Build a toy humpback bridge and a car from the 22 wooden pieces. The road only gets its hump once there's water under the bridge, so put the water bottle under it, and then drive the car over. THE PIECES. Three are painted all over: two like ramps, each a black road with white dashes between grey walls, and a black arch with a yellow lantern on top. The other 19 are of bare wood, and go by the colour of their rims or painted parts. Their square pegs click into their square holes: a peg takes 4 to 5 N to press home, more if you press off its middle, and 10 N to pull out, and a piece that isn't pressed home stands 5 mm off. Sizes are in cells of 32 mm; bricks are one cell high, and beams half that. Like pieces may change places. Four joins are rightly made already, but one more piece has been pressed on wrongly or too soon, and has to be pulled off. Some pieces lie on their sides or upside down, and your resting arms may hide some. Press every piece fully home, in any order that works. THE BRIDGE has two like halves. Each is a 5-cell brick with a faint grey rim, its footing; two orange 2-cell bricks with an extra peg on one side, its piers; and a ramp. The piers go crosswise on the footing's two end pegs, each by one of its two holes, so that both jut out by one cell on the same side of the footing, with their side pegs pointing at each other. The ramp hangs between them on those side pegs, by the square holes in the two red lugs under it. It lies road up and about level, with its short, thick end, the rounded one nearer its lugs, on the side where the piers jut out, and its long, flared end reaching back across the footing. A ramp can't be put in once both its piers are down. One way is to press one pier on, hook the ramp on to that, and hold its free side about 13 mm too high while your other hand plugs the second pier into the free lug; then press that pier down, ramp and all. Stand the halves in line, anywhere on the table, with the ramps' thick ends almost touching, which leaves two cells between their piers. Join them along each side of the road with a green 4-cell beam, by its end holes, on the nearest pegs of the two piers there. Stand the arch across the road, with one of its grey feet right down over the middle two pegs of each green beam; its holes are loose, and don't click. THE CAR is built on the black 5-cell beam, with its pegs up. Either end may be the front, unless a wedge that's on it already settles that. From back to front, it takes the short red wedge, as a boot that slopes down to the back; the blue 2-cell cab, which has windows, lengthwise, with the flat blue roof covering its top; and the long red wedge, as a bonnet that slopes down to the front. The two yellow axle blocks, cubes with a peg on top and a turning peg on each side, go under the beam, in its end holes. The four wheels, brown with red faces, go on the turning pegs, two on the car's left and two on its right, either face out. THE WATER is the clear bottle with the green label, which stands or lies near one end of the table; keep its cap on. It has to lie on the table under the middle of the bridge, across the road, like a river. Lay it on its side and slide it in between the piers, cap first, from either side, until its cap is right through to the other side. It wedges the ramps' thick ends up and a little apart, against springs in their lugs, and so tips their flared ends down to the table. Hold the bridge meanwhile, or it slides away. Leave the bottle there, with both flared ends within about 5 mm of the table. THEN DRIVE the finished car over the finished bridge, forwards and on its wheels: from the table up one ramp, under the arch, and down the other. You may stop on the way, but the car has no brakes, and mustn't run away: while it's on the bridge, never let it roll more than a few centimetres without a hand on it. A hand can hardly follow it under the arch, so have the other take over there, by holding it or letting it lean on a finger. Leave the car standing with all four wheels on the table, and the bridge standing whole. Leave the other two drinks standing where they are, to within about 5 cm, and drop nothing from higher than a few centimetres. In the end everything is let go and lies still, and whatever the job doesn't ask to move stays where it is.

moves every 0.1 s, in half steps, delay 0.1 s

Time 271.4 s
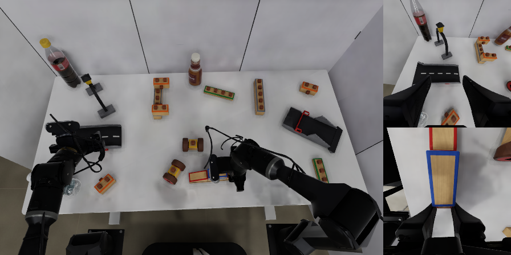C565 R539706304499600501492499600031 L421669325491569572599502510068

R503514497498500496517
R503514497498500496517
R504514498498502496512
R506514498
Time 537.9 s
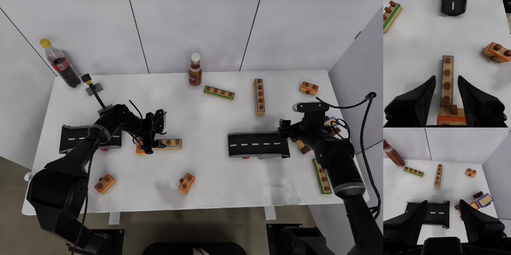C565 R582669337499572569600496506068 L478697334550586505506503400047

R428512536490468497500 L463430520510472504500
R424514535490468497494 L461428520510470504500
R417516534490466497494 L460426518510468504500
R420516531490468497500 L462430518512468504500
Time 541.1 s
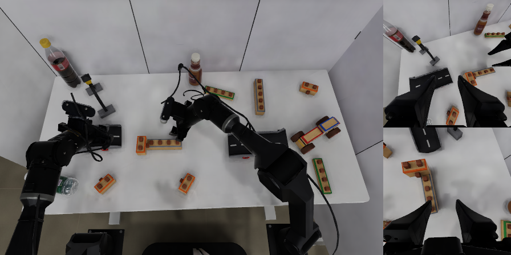C565 R485694343452587512519497598054 L432661330506574567597510480047

R443530454494476500500 L458512493514470492500
R460522465496482500500 L471500499514480497500
R467518468496486502500 L476498499512482497500
R471516471496488502500 L476498499512484497500
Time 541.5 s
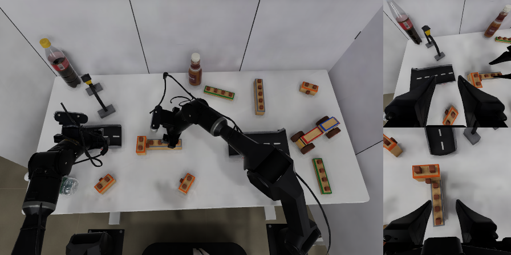C565 R478698338451587505507498600054 L427666327500573568600506494047

R471516471496488502500 L476498499512484497500
R472516473496488502500 L478496500512486497500
R478514477494490500500 L482492503513488499500
R484510481494492500500 L484492502513490499500
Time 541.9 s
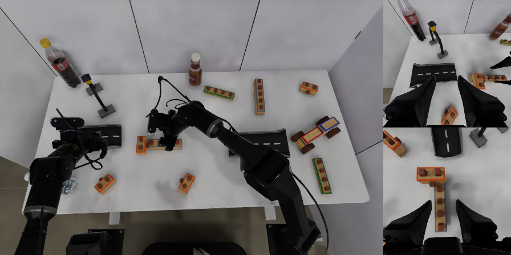C565 R475699336451587503503498600054 L425668326496572569600503502047

R488508481496494500500 L484492502511490500500
R491508482 L483492500511490500500
R491508484 L483492500511490500500
R491508484 L486488503511492500500
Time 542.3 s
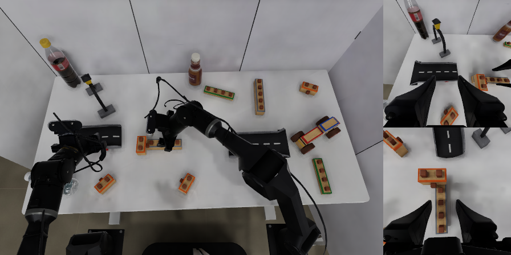C565 R474699335451587502502499600054 L423670325494571570600502507047

R492508486 L491484506512496502500
R492508486 L495482509510498503500
R492508486 L495482509510498503500
R492508486 L495482509510498503500
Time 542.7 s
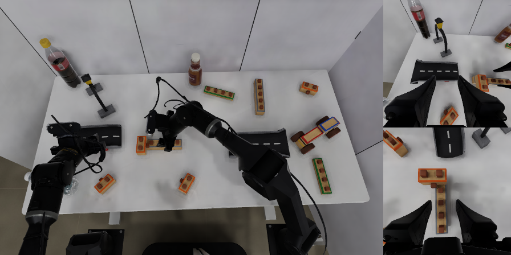C565 R474699335451587502502499600054 L422671324493571570600501510047

R492508486 L495482509510500503500
R492508486 L495482509508500503500
R495506489 L495482509508500503500
R497504493 L497482508508500503500
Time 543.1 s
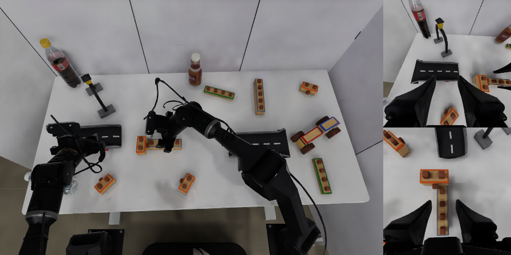C565 R473700334451587501500499600054 L422671324492571570599501510047

R500504496 L497482508508500503500
R500504496 L497482508508500503500
R501504497 L497482508508500503500
R500504496 L497482508508500503500
R500504496 L497482508508500503500
R500504496 L495482509510500503500
R501504497 L495482509510500503500
R500504496 L497484508508500503500
R501504497 L499486507507500501500
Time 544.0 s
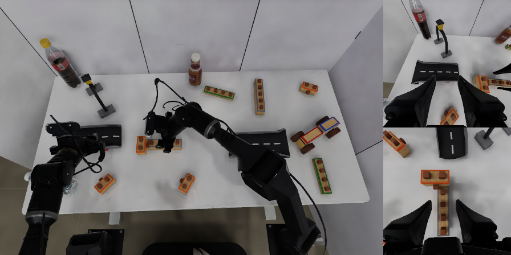C565 R473700334451587501500499600054 L422670324492570571599501510047

R501504497 L498488505505500502500
R501504497 L498486505505500502500
R501504497 L498486505505500502500
R501504497 L498486505507500501500
R501504497 L498486505507500501500
R501504497 L498488505505500502500
R501504497 L498488505
R501504497 L498488505
R501504497 L498488505
R493520499497500503500 L498488505
R487532499498500505500 L498488505
R486532502499502507500 L498488505
R486530503 L498488505
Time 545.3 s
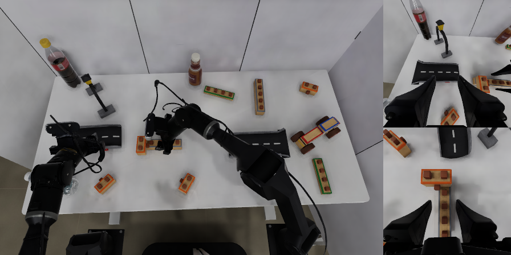C565 R472703333450586498499501600054 L421670324492570571599502510047

R487522505 L499488507
R487520505 L498490505
R491514506 L500490504
R493512505 L500490504
